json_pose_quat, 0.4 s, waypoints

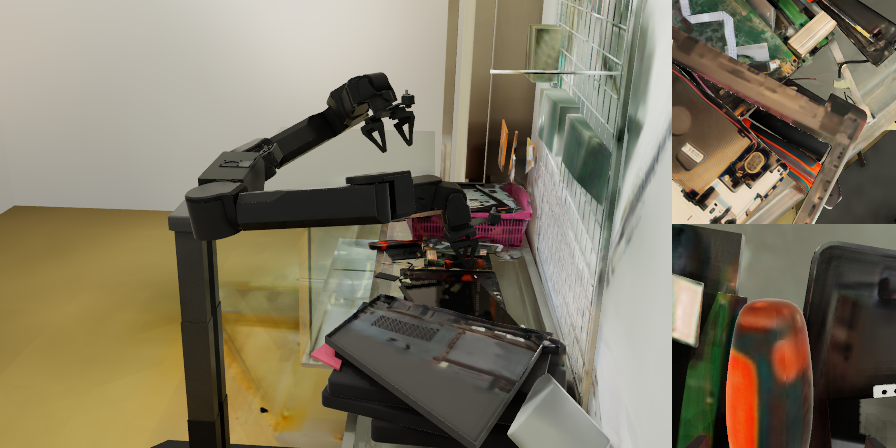R 702 -46 39, 24 3 -97, 16 -99 1, 53. L 519 115 289, 38 -32 -87, -64 -77 0, 99. Base. Camera 545 -1786 759, -9 94 -34, 100 10 0
{"right": {"position": [0.702, -0.046, 0.039], "rotation": [0.003, -0.989, -0.083, -0.121], "gripper": 0.053}, "left": {"position": [0.519, 0.115, 0.289], "rotation": [0.089, 0.909, -0.328, 0.241], "gripper": 0.099}, "base": [0.000, 0.000, 0.000]}

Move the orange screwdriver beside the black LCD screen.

{"right": {"position": [0.705, -0.046, 0.033], "rotation": [0.004, -0.989, -0.081, -0.123]}}
